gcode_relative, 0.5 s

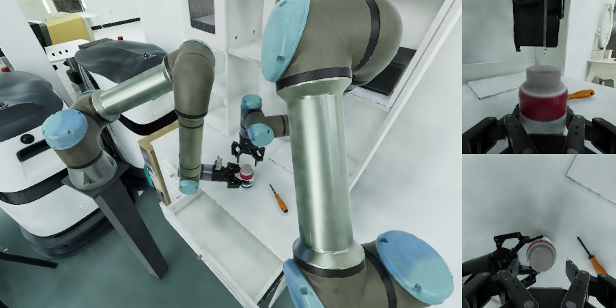R 385 4 153, 1 0 -100, 15 -99 0, 76. L 386 -1 55, 45 -87 -21, -89 -45 0, 64. Camera -261 -226 870, 65 31 -70, 43 -90 0

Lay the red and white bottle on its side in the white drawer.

T1 G91 G1 X0.6 Y-0.2 Z10.9 A0.0 B0.0 C0.0 S75.2
T2 G91 G1 X0.0 Y0.0 Z0.0 A0.0 B0.0 C0.0 S23.7
